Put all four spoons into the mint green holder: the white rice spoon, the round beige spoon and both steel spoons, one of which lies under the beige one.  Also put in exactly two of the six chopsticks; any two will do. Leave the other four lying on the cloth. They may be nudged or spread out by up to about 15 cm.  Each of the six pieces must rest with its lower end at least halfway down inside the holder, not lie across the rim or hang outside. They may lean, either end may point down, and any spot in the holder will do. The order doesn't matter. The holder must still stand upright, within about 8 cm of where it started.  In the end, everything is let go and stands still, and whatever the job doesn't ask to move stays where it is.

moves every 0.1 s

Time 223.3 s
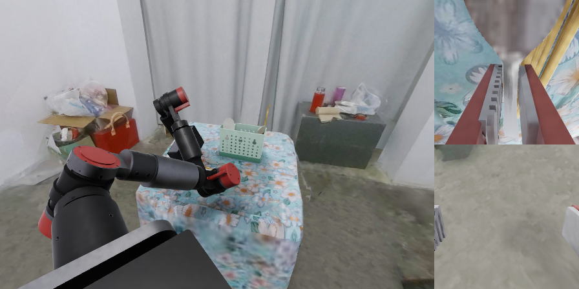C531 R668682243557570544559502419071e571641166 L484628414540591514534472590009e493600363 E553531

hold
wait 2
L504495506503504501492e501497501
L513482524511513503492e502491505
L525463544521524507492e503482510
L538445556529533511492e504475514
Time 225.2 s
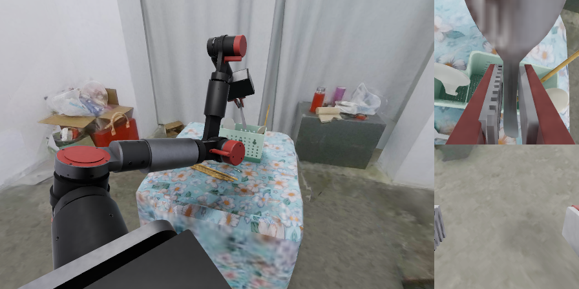C531 R668682243557570544559502419071e571641166 L522574452535575555593470481009e495577373 E553531

L505502510509503507492
L506503512510503508492
L506502512510503508492e489517505
L506503510511503508492e487519505
L506506510512502509492
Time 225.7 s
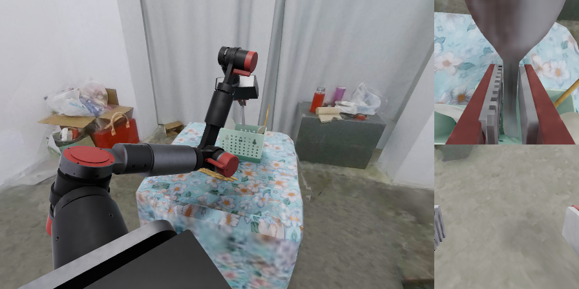C531 R668682243557570544559502419071e571641166 L525575458529568568595488472009e491584374 E553531

L507507510511502509492
L507507509511503509492
L503510505506501505492
L500514500
L499514499
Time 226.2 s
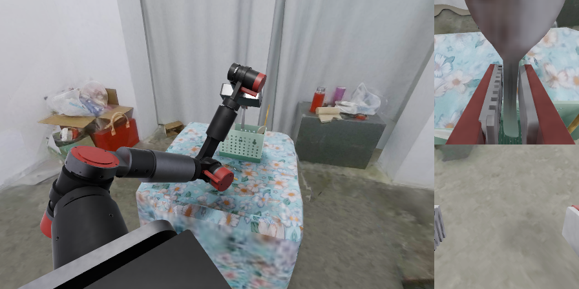C531 R668682243557570544559502419071e571641166 L527580461524561575595502468009e489593373 E553531

L499514499
L500515498
L500515498
L500512499
L499512499
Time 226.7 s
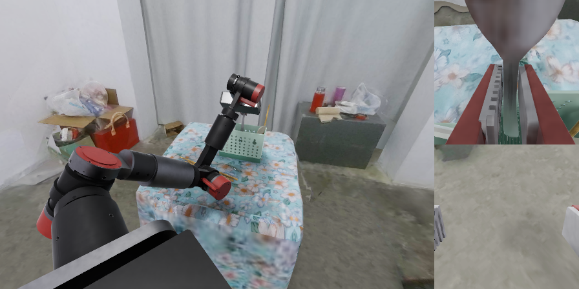C531 R668682243557570544559502419071e571641166 L527587460524561575595502469009e487599370 E553531

L499513499
L499514499
L499514499
L500515498
L500515498
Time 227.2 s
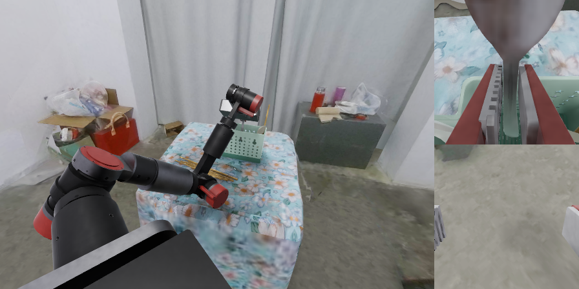C531 R668682243557570544559502419071e571641166 L527594460524561575595502469009e485604368 E553531

L499512499
L499511499
L499513499
L500515499
L500515499
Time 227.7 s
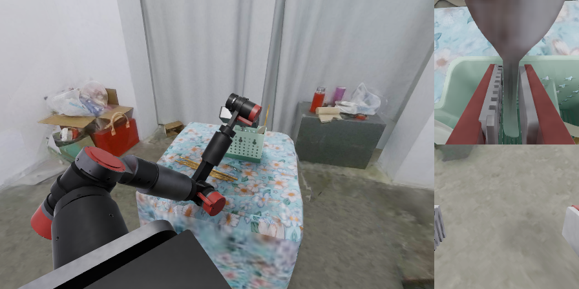C531 R668682243557570544559502419071e571641166 L527601459524561575595502468009e484609366 E553531

L499514498
L499514498
L500512499
L500507500
L499504500
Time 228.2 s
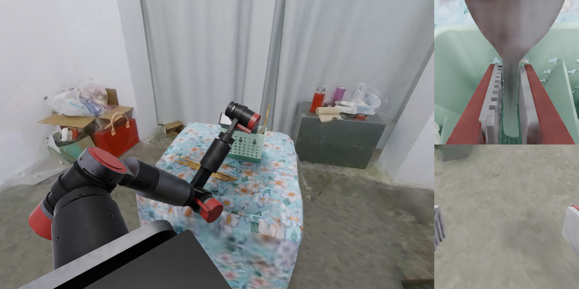C531 R668682243557570544559502419071e571641166 L527606459524561575595502468009e482612363 E553531

L500502499500500500527
L500501500500500500527
L500500500500500500520
L500499500500500500508
hold
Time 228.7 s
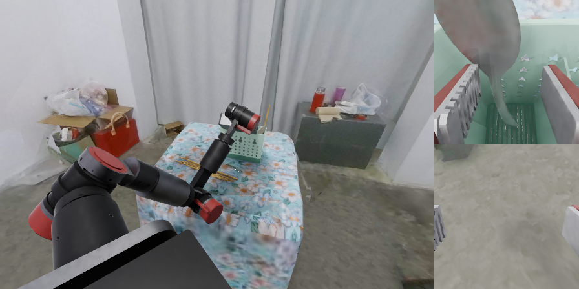C531 R668682243557570544559502419071e571641166 L527607459524561575595502468035e482613363 E553531

hold
hold
L498496496
L497492492
L497490490
L498490490
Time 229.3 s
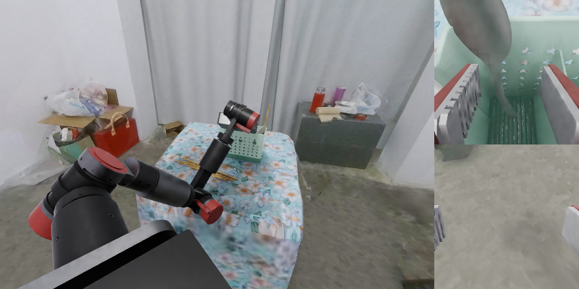C531 R668682243557570544559502419071e571641166 L525604455524562575595501469035e482613363 E553531

L498492492
L497492492
L497491491
L498489490
L497490490
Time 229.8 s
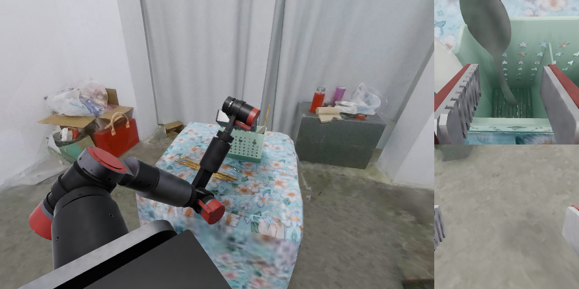C531 R668682243557570544559502419071e571641166 L524600451524562575595501469035e484611363 E553531

L498492492
L497493491494497501484
L496492490488493502484
L498493494492495501491
L498493493492495501500
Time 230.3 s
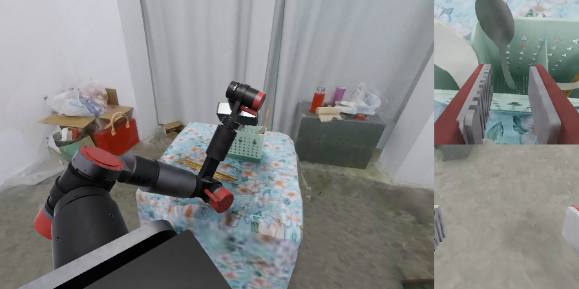C531 R668682243557570544559502419071e571641166 L522596446517571568597500476021e490602365 E553531

L495493490488493502500
L497493494492495501500
L498493494492495501500
L496493490488493502500
L498492493493496501500
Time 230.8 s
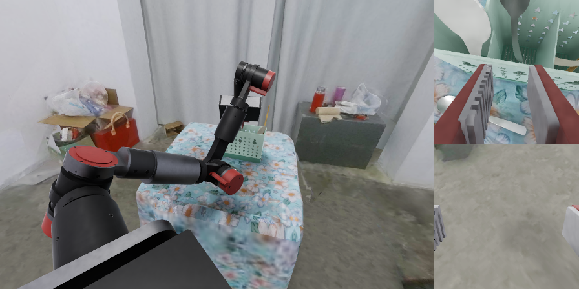C531 R668682243557570544559502419071e571641166 L520592442508583556599500486020e496590368 E553531

L497493494492495501500
L496493490488493502500
L498492493492495501500e499479509
L500496499e496495506
hold
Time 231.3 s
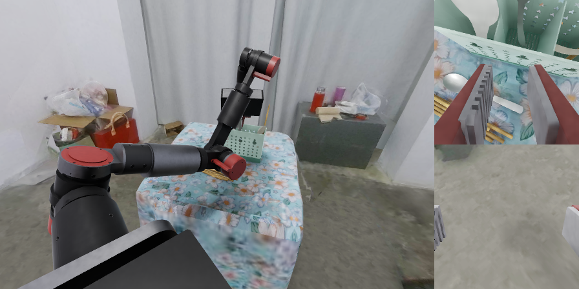C531 R668682243557570544559502419071e571641166 L519590439503589546600500494020e497581371 E553531

hold
hold
L498504499499499498500e499503500
L494516498495493493500e496508500
L489529497489486486500e493512501
L484539495484479480500e490517501
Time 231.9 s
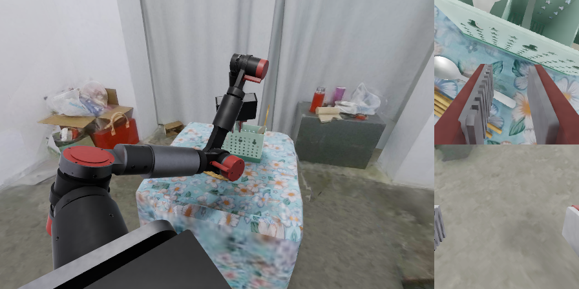C531 R668682243557570544559502419071e571641166 L516599438510593536598486510020e495585371 E553531

L481543492482474478500e488520501
L478546490480471476500e486523500
L477543490479469476500e485522499
L476538490479468477500e485521499
L478531491481470480500e487519498
